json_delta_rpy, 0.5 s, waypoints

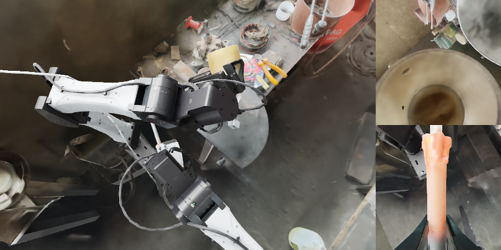R 14 27 185, 2 44 -90, 87 -45 -20, 18. L 281 66 383, 94 15 -31, -34 58 -74, 79. Camera 9 -56 849, 22 20 -96, 67 -74 0

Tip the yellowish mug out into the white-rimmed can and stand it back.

{"right": {"position": {"x": 0.0, "y": -0.1, "z": -0.1}, "rotation": {"roll": -0.1, "pitch": 0.0, "yaw": 0.0}, "grip": 0.04}, "left": {"position": {"x": -0.3, "y": 3.8, "z": -6.7}, "rotation": {"roll": 1.5, "pitch": 0.3, "yaw": 1.0}, "grip": 0.70}}
